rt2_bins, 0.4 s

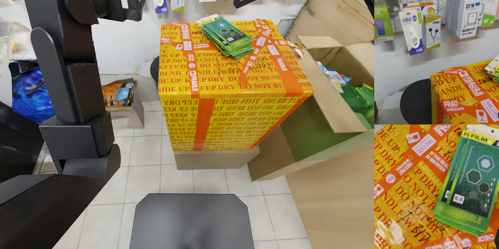R 645 -114 179, 35 41 -84, 77 -64 0, 99. L 653 178 175, 93 -28 -24, -28 -96 0, 99. Base. Camera 219 26 327, 50 0 -87, 1 -100 0

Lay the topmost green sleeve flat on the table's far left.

0 128 128 128 128 128 128 2 128 128 128 128 128 128 2 139 131 128
